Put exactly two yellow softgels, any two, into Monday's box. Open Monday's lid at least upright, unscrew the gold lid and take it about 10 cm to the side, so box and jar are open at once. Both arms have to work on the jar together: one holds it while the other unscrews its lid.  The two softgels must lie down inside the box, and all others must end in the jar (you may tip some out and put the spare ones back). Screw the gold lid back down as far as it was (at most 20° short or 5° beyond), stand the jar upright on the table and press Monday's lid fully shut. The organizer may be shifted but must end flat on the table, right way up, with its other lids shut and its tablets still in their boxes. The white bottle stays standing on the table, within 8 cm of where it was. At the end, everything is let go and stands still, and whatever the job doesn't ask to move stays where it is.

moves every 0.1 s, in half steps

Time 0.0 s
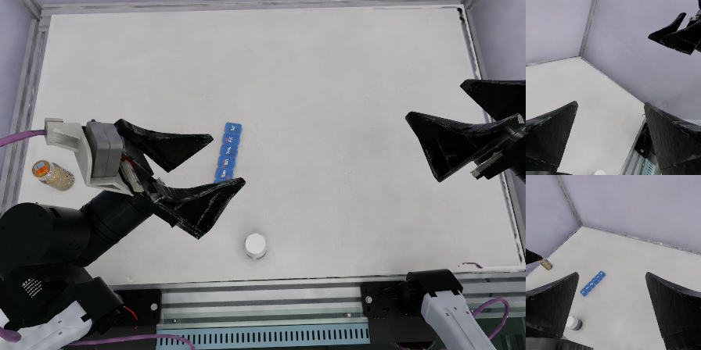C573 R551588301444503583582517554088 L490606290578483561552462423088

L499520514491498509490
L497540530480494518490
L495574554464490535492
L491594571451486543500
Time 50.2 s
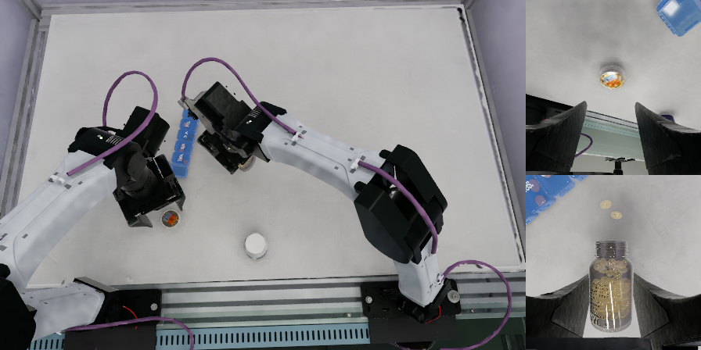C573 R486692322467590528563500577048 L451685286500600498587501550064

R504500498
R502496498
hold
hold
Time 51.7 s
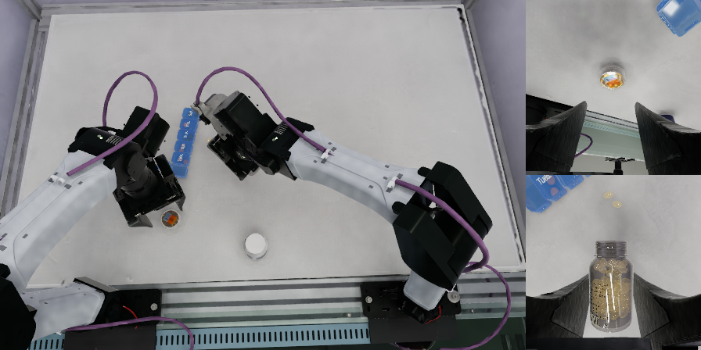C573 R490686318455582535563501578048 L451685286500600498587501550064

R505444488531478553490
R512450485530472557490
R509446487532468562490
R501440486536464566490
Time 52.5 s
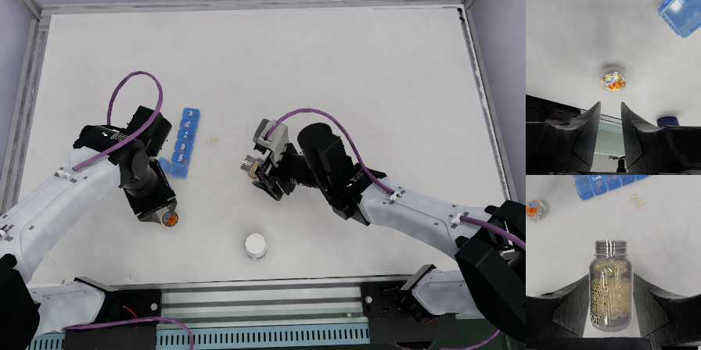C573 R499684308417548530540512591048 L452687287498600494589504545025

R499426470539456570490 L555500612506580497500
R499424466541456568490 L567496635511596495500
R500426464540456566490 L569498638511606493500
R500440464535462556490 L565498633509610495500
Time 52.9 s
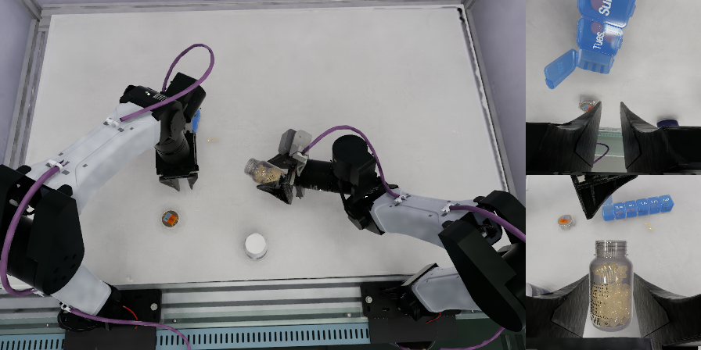C573 R500679305404520519521509597048 L462689306499600497600501506024

R504446464529468547490 L562498627506614497500
R501448472525478535490 L558498620504614498500
R502452478520486524490 L555498614502614500500
R504464484515492516490 L548496597502604502500
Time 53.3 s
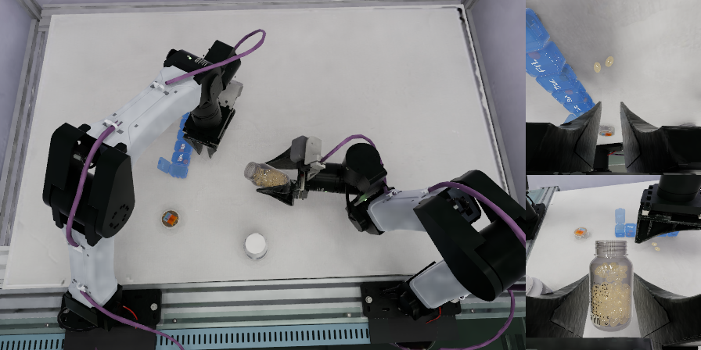C573 R500675303401505510511503599048 L472692325500600500590500457024

R505478486509496509490 L540496582500596502500
R507488489505498507490 L521504550500570504500
R509492489504498504490 L509514527498548504500
R507492491 L501512508498530504500
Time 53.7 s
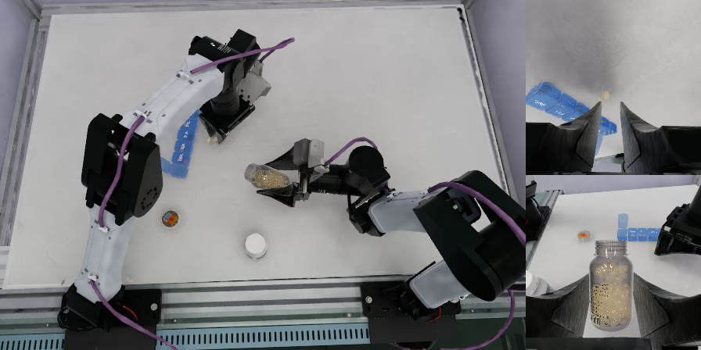C573 R500673302400503509509502600048 L476695333500600499572499431024

R504492496 L499504506500518502500
R502492500 L501496508502512500500
R502494502 L503492508504508500500
R502496502 L503492508504506500500
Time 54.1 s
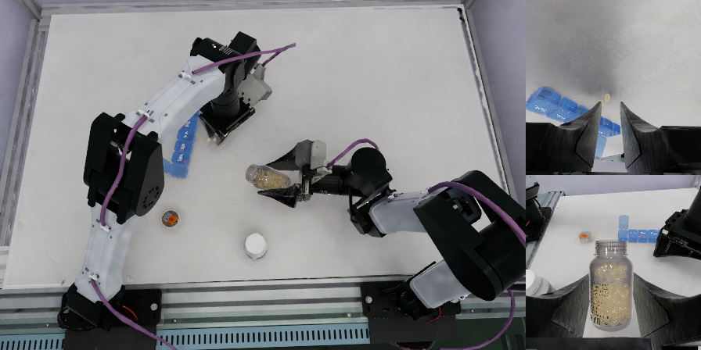C573 R500673301400501508508501600048 L476695333499600498569499428024

L503492508504506500500
L503492508
L505492507
L505494507
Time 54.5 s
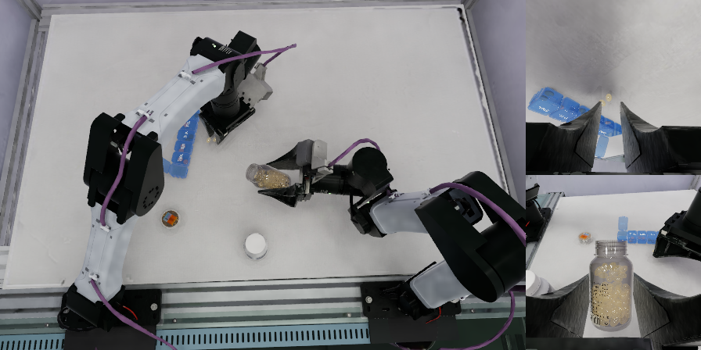C573 R500672301400501509509500600048 L476695334499600499567500426024

L504496504
hold
hold
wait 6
L496502498
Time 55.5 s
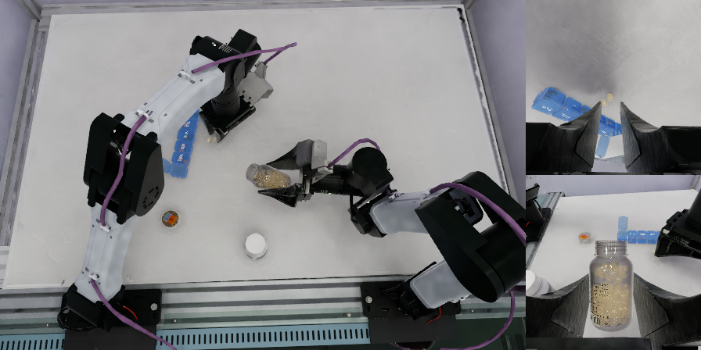C573 R501672301400501509509500600048 L476695334500600500567500426024

L492506497498496500500
L490510497
L488512495
L486518495
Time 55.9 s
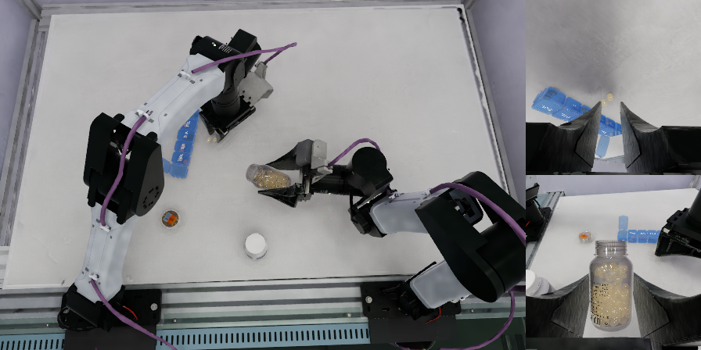C573 R501672301400501509509501600048 L476695334499600499567500426024

L484524494
L486528495
L488528499
L488524499
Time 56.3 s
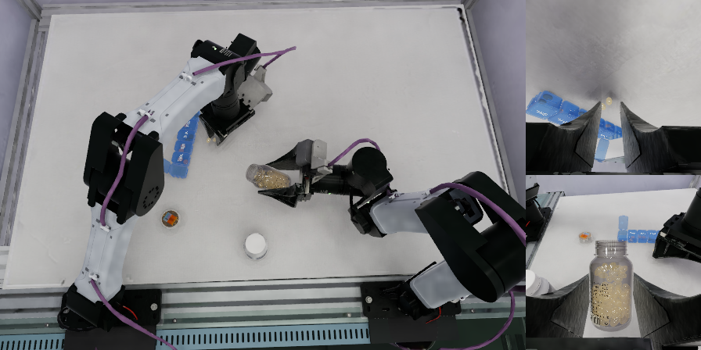C573 R501672301400501509509501600048 L476697334499600499567500426024

L488518499
L488514499
L488512499
L488512499
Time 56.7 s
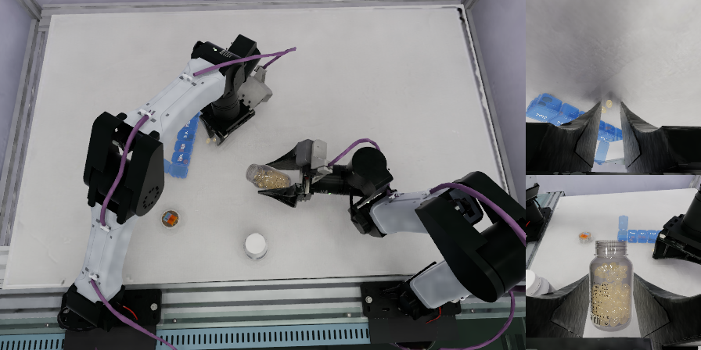C573 R501672301400501509509501600048 L476698334499600499567500426024

L488512497
L488510497
L490506499
L490506499
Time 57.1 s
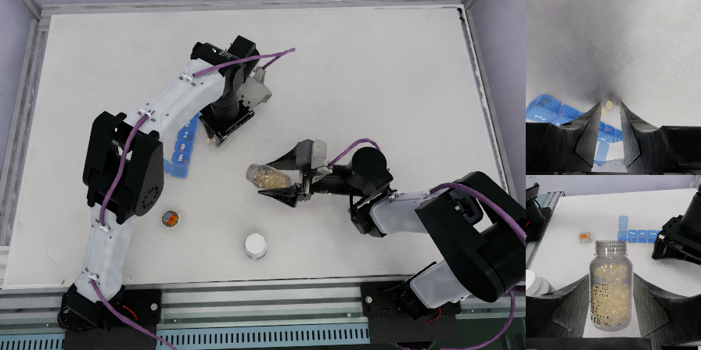C573 R501672301400501509509501600048 L475698334499600499567500426024

L490506499498496502483
L490506497498496502483
L492506499500498502488
L492506499
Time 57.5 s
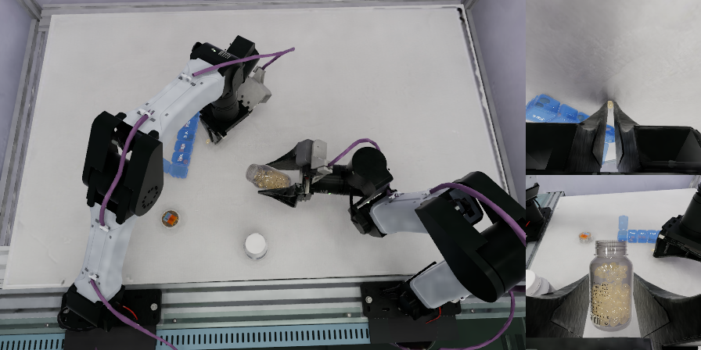C573 R501672301400501509509501600048 L475698333500600498568499426007

L492506499
L492506501
L492482501
L492458499
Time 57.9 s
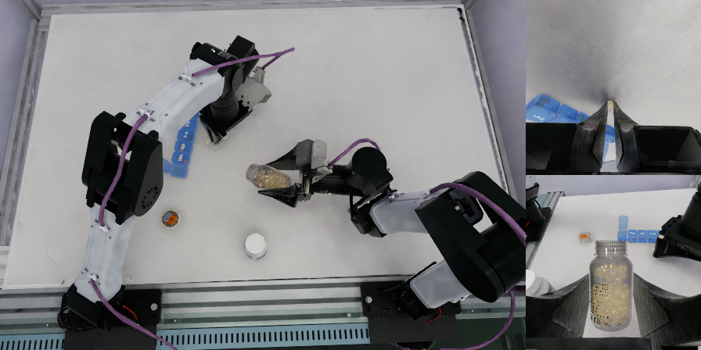C573 R501672301400501509509501600048 L475698333500600498568499426007

L483420490500502502500
L478384484502508502500
L453390451504526498500
L430402419506542497506
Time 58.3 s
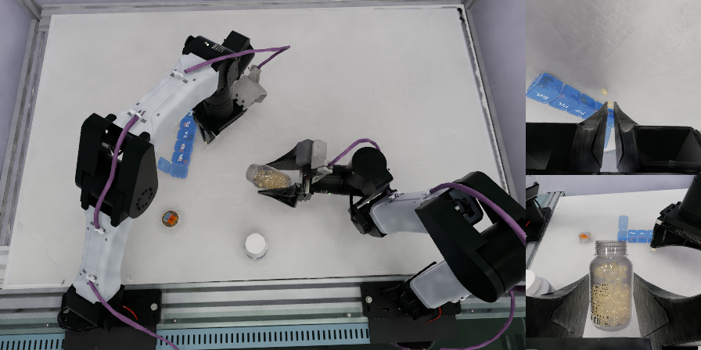C573 R501672301400501509509501600048 L470691329497600495565498424006

L414428397507552495500
L417454405509556495500
L449494451511546493500
L472522481511536493500
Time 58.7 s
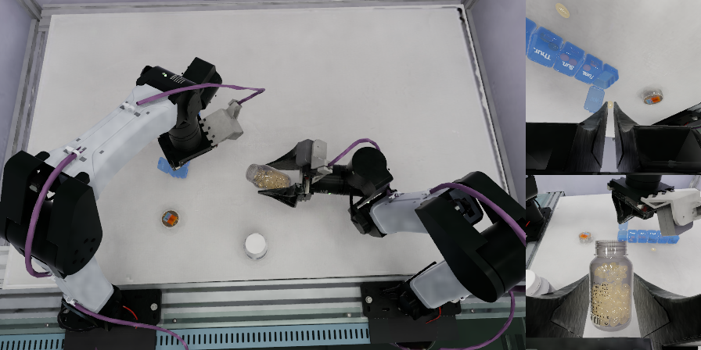C573 R501672301400501509509501600048 L456686311496600494547497412006

L495534508511522495500
L505536515511514495500
L508530519511508495500
L509530515509506495500
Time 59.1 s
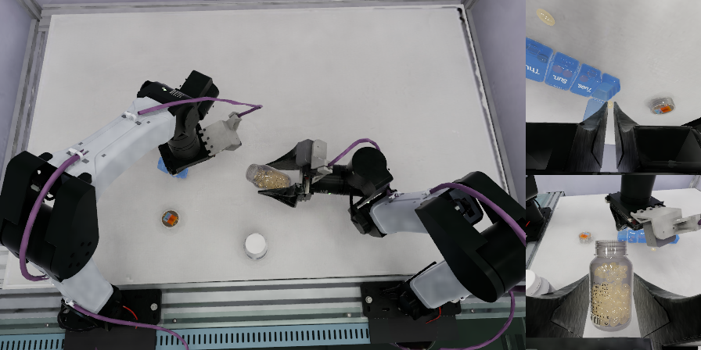C573 R501672301400501509509501600048 L455692311497600497541498409006

L509520513506504497500
L507510509
L507504509
L506502505
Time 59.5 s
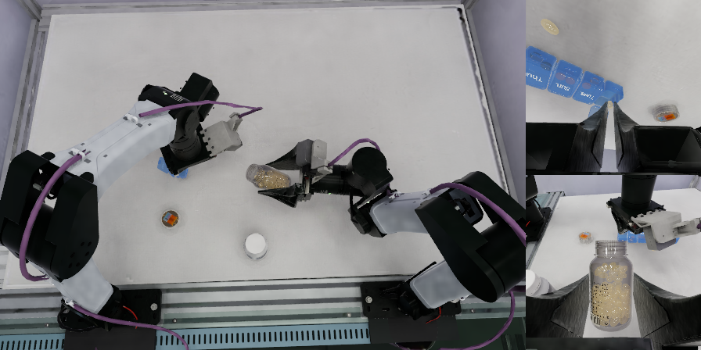C573 R501672301400501509509501600048 L456694313498600499541500409006

L504502502
hold
hold
hold
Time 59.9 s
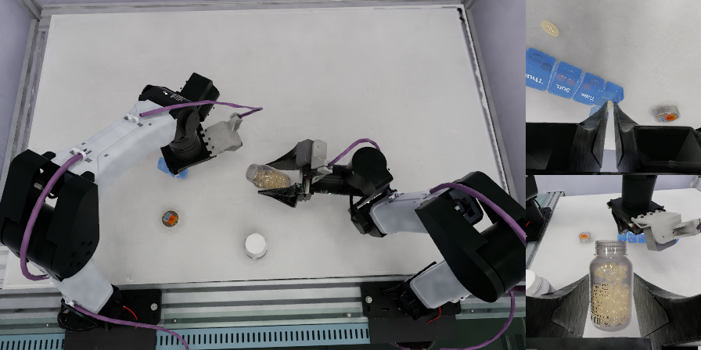C573 R501672301400501509509501600048 L456694313498600499540500408006

hold
hold
hold
hold
L504498500
L504498500
L504498502
L502498502
L502498502
L502498502
L502498502
L502498502
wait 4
L501500506
L501500508
L501500508
L502498504
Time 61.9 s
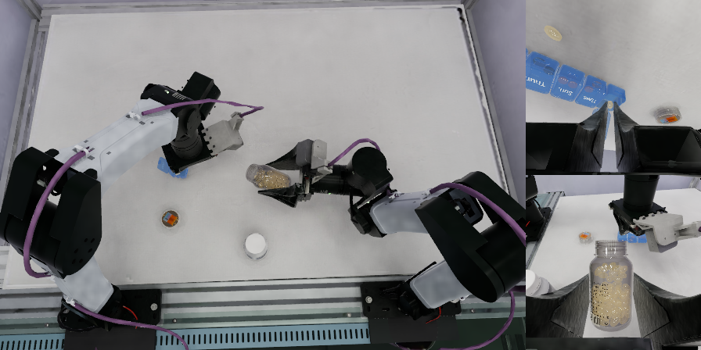C573 R501672301400501509509501600048 L456695313498600499540500408006

hold
hold
L502498502500500498514
L502498502500500500508
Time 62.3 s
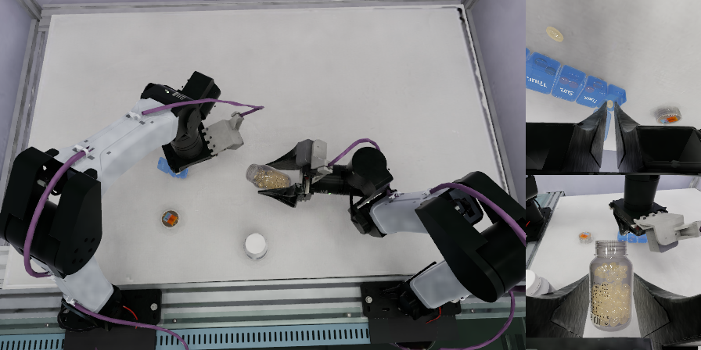C573 R501672301400501509509501600048 L456694314498600499540500408012

L500498500500500500506
hold
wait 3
L500476498
L500450498
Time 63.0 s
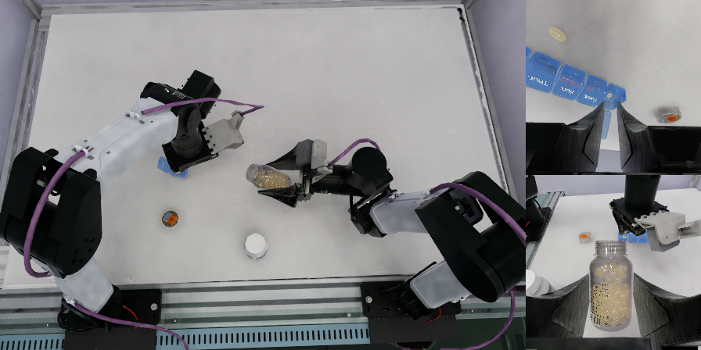C573 R501672301400501509509501600048 L456693314498600499540500408015

L505408507
L511374513500498498500
L538390546500490500508
L559424570496484502508
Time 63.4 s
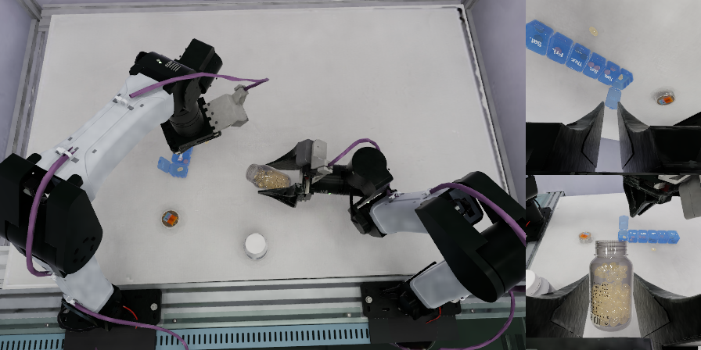C573 R501672301400501509509501600048 L461677322501600505541504409019

L567502573490478503507
L560566560483478506500
L528598517483482508500
L510594497487486505500
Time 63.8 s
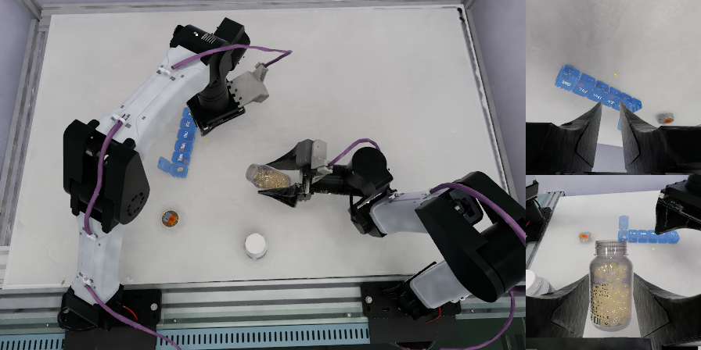C573 R501672301400501509509501600048 L470686333498600499547500411023

L503568492496490500500
L502558496502492498500
L504538500502494498500
L504524500502494498500
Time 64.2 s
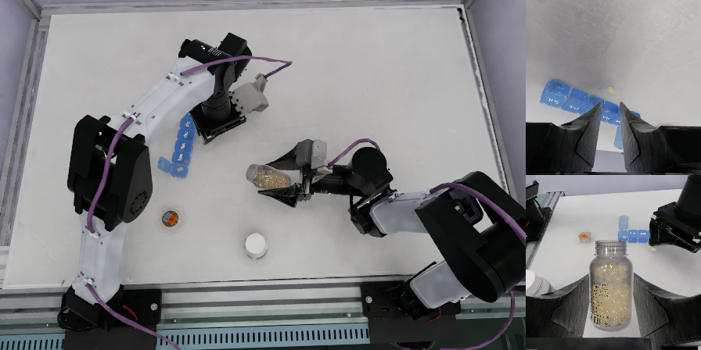C573 R501672301400501509509501600048 L470693332498600498548500412023

L502512498
L501512494
L499512492
L497510490
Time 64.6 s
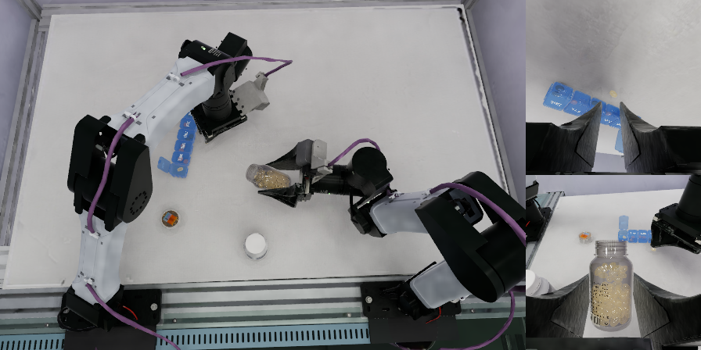C573 R501672301400501509509501600048 L470694333499600500549500413023

L497508490
L499504492
hold
hold
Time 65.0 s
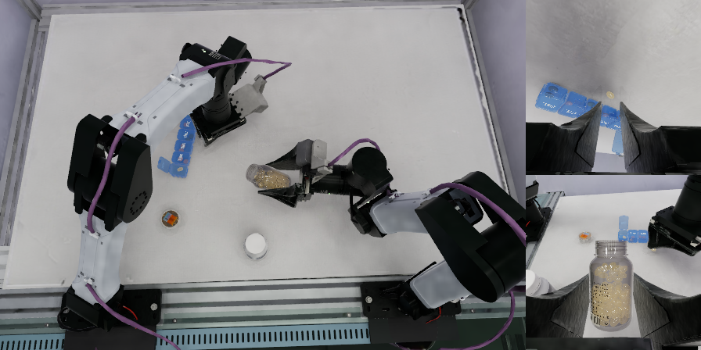C573 R501672301400501509509501600048 L470695332498600498550500413023

L502496500
L502496502
L502496502
L500496502
L502496500
L502496500
L502496500
L500496502
L500496502
hold
L502496500
L502496500
L502496502
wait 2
L500502504502482500500
L496506504502464500500
L495512506502462500500
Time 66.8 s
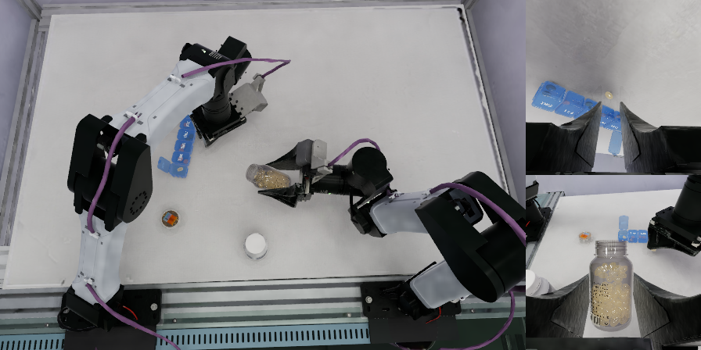C573 R501672301400501509509501600048 L470695331498600498556500417023

L493518505500464500500
L491526507500474500500
L491532507500482500500
L489532505498488500500
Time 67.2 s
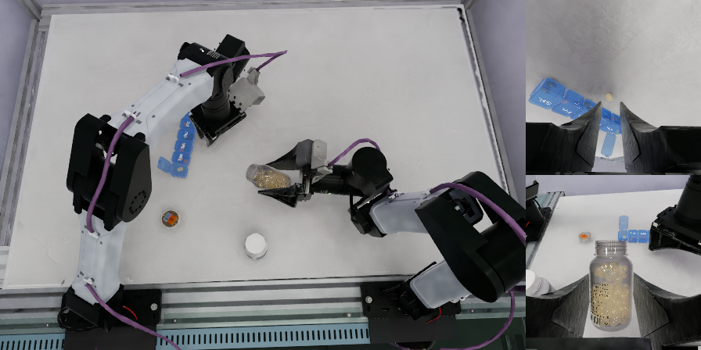C573 R501672301400501509509501600048 L471695332499600500564501423023

L490532501496492502500
L486528497496494504500
L486528497494494503500
L484528496494494503500
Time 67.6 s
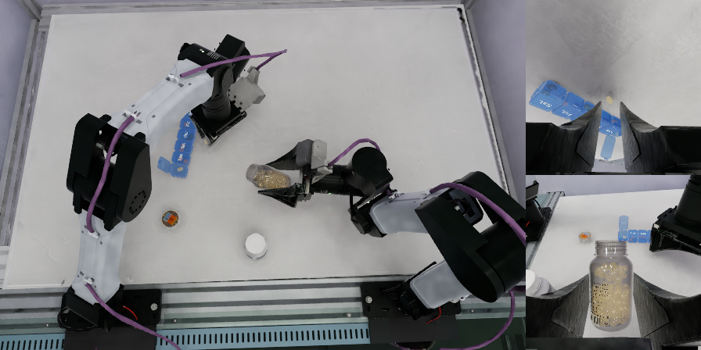C573 R501672301400501509509501600048 L471696333500600501565501424023

L484526496494494503500
L486526495494496503500
L490522495496498504500
L496514496
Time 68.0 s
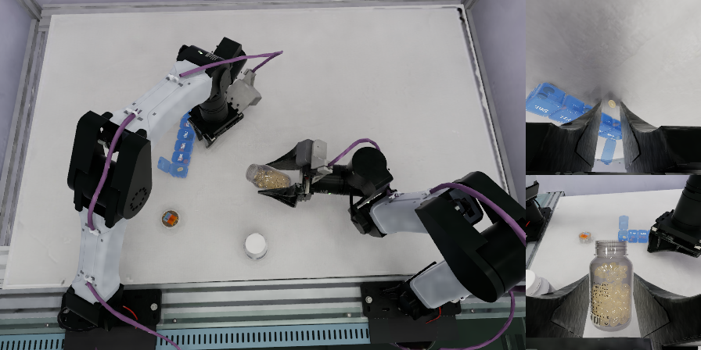C573 R501672301400501509509501600048 L469698332499600499566500425023

L500506498
L500504498
L500504498500500502483
L500504498500500502483
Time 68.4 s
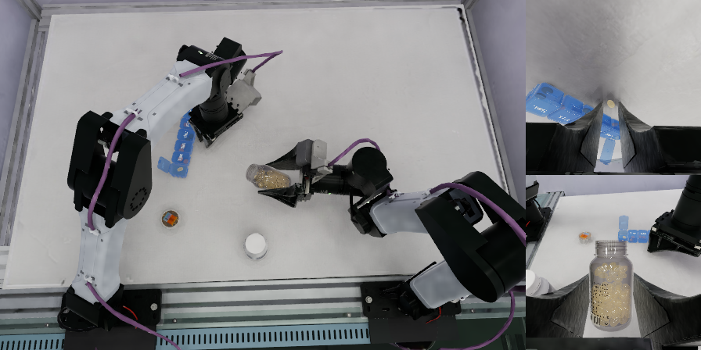C573 R501672301400501509509501600048 L470698332500600498567499425013

L498504500500500502488
L498504502
L496504504
L496504504
L498478502
L498452502
L498404502
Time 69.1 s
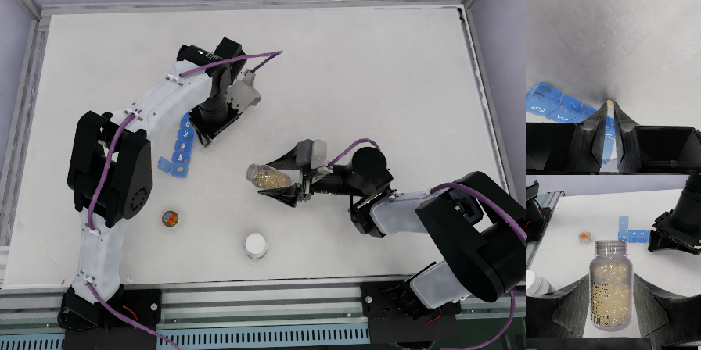C573 R501672301400501509509501600048 L470697332499600497567499426007

L500358504
L489328485
L472322455
L440372399496502504500
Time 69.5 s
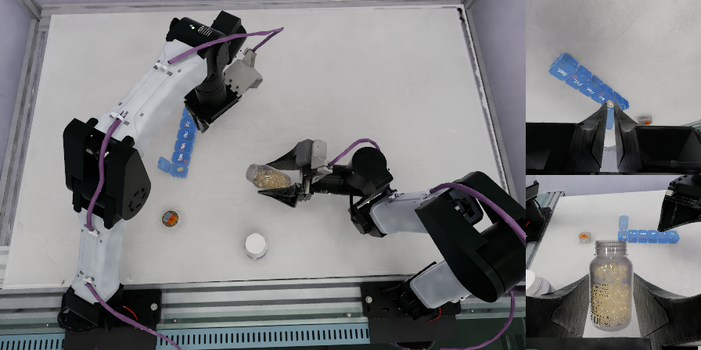C573 R501672301400501509509501600048 L469681332499600498567500426007

L419404369
L425472384
L449534429511502495500
L485572488515504493500
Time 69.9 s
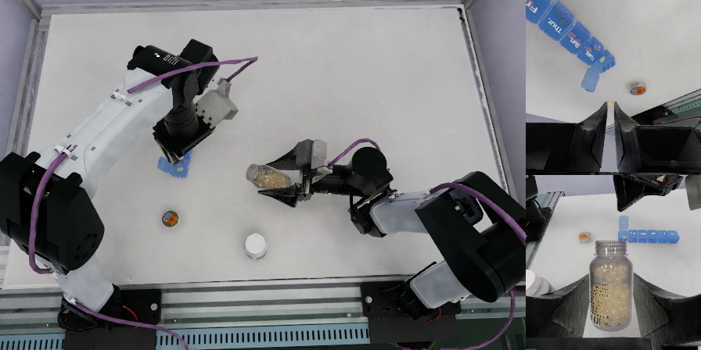C573 R501672301400501509509501600048 L457678311496600492568497426007

L502586518513504493500
L511560531517504494500
L513546533515504493500
L508540523513504495500
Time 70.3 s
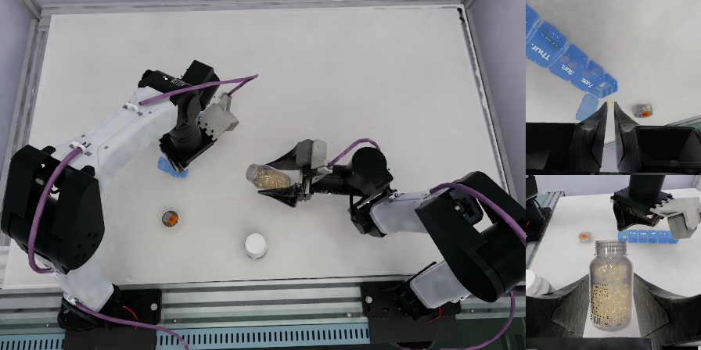C573 R501672301400501509509501600048 L458690312497600496567498426007

L504538517508504497500
L503522512506504497500
L503508512506504497500
L503498512506504499500
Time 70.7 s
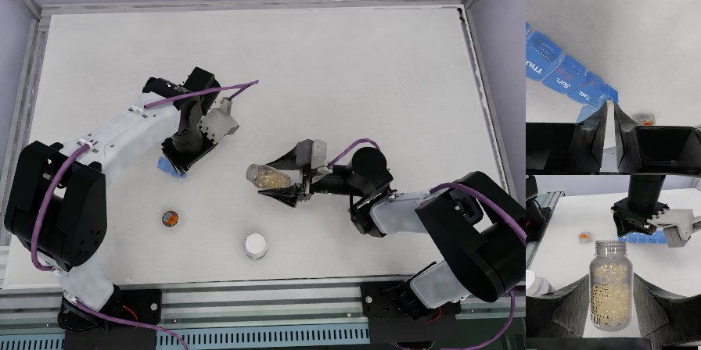C573 R501672301400501509509501600048 L458694312498600496567499426007

L503498512506504499500
L503498512506504499500
L503498512504504498500
L503498512504504498500
L503498512504502496500
L503492508
L502484504
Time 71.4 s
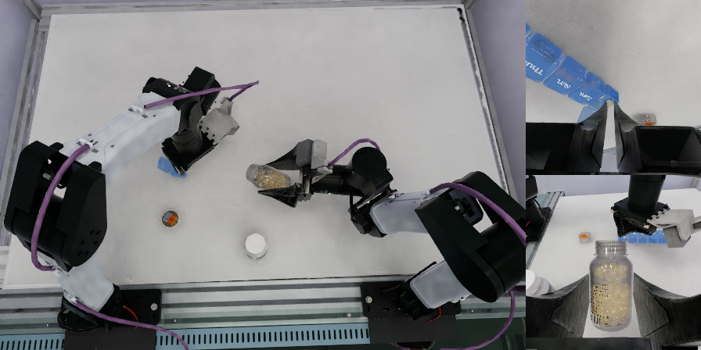C573 R501672301400501509509501600048 L458694312498600496566499425007

L501486510
L498488516
L498490516
L500494516
L500494516
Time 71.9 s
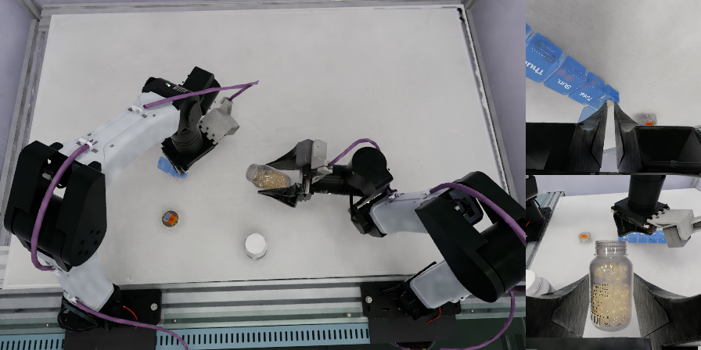C573 R501672301400501509509501600048 L457694313498600496566499425007

L501494514
L501494514
L501494514
L501494514
L501494514
L501494514
L501494514
L501480512
L501468508
L501468512
L501468514
L501474514
L501480512
L503486510
L501490508
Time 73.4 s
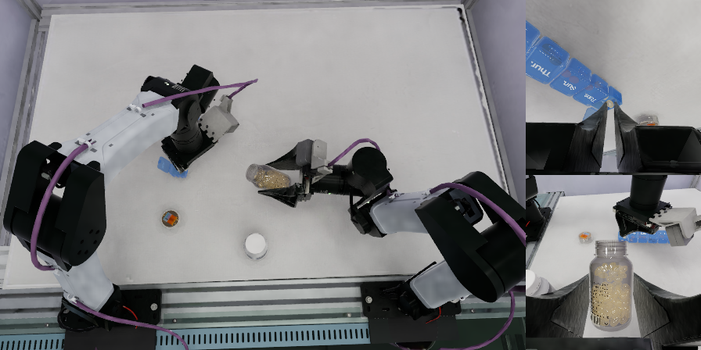C573 R501672301400501509509501600048 L458694314499600498566499425007

L500492504
L498492502
L498492498
L496492496
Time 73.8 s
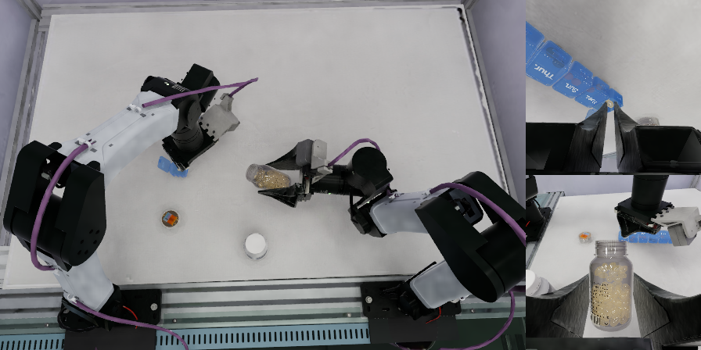C573 R501672301400501509509501600048 L458694315500600500566500425007

L496492496
L496492496
L496492496
L496492496
L496492496
L498492498
L500492500
L502492502
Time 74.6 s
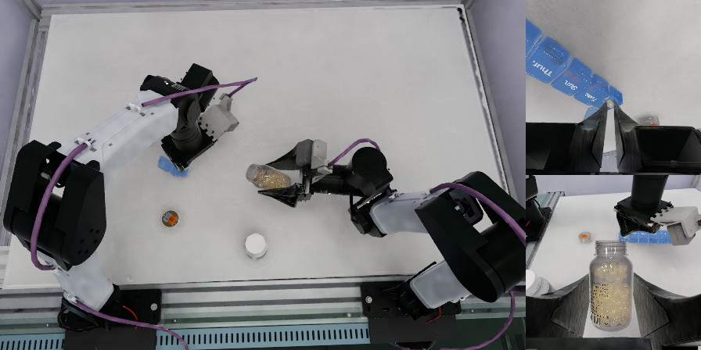C573 R501672301400501509509501600048 L458694315499600499566500425007

L502494502
hold
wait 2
L500502500
L500504500
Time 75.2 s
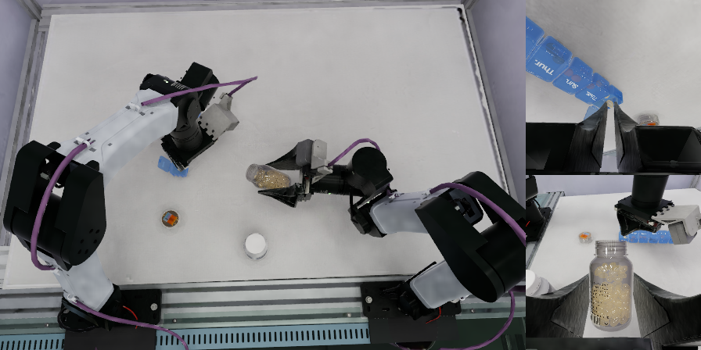C573 R501672301400501509509501600048 L458693315499600498566499425007

L500504500502500500507
L502504500502500500507
L500504500500500500506
hold
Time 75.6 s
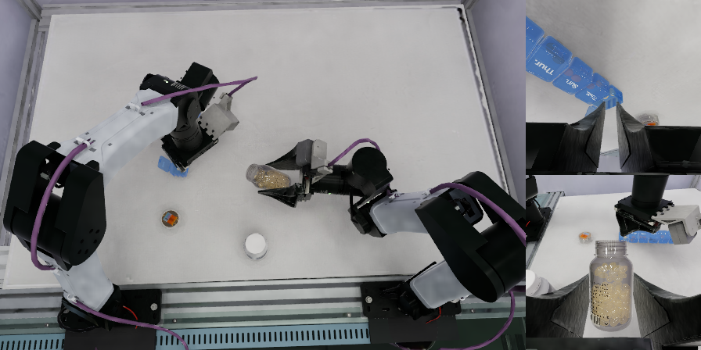C573 R501672301400501509509501600048 L458693315499600498566499425013

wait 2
L500476500
L500450498
L499408494500492500500
L499374490502482500500
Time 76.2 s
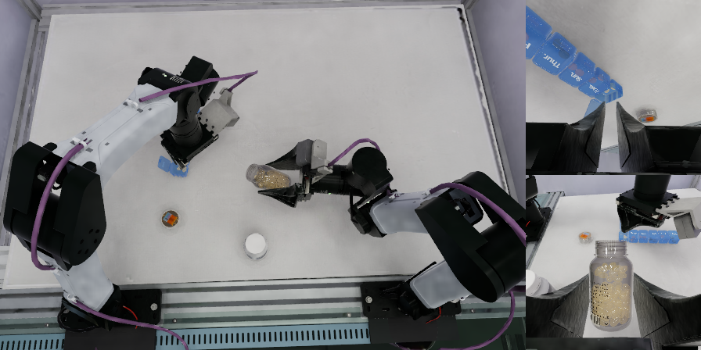C573 R501672301400501509509501600048 L458688316499600498567499426013

L491384465502456500500
L486402442500432500500
L478436423498412500500
L478464417496400502500
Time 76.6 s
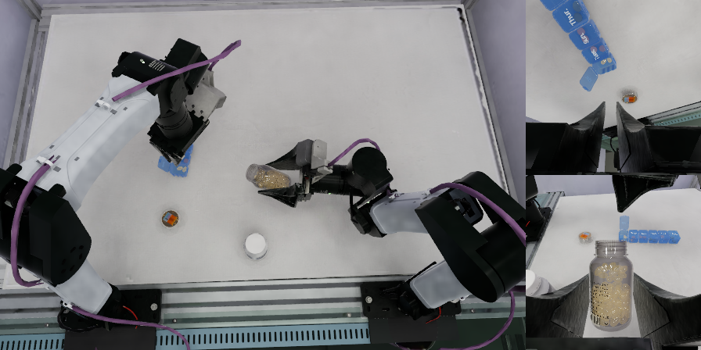C573 R501672301400501509509501600048 L457675311500600501585500448013

L479488413494394501540
L483494414494392501540
L484496418498392500540
L488494424500392500517
